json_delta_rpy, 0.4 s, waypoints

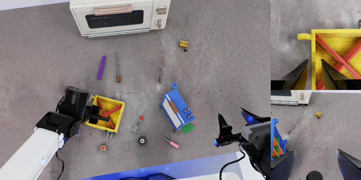R 250 -280 190, 87 8 -48, 9 -100 0, 64. L 359 144 54, 40 -17 -90, -39 -92 0, 21. Camera 153 10 764, 34 -4 -94, -14 -99 0

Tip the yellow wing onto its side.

{"right": {"position": {"x": 0.0, "y": 0.0, "z": 0.1}, "grip": 0.72}, "left": {"position": {"x": 10.2, "y": -2.9, "z": 10.1}, "rotation": {"roll": -1.1, "pitch": -3.1, "yaw": 0.1}, "grip": 0.23}}
